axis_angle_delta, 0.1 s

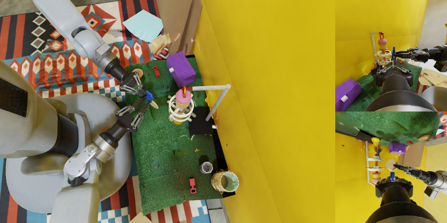R 405 24 249, 78 63 0, -63 78 0, 19. L 410 44 194, 59 -73 -34, -78 -63 -1, 2. Camera 422 -247 848, 7 34 -94, 98 -19 0

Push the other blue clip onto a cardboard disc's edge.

right position: 1.0 0.6 0.1; rotation: -0.05 -0.52 -0.85 0.7; gripper: 0.6
left position: 0.0 0.0 0.0; gripper: 0.0
